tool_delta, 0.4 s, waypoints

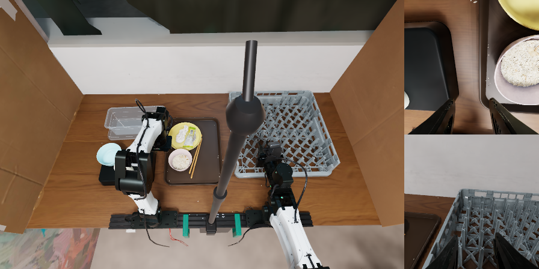R 261 775 413, -13 7 99, 99 -6 13, 33. L -195 874 430, -10 99 -4, 99 10 0, 33. Camera 1006, 0 86 51, 100 0 0

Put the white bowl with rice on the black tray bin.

R500500500500500500501 L479639506510504516501
